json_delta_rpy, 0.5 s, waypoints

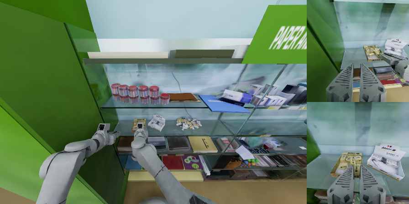R 619 122 47, 88 5 -47, 6 -100 1, 24. L 521 302 98, 81 -8 -59, -10 -99 0, 25. Base. Camera 58 25 638, 87 0 -50, -1 -100 0

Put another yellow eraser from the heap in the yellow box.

{"right": {"position": {"x": 2.3, "y": -0.6, "z": 2.3}, "grip": 0.25}, "left": {"position": {"x": -0.2, "y": 0.5, "z": -0.1}, "rotation": {"roll": 0.3, "pitch": -0.2, "yaw": 0.9}}}
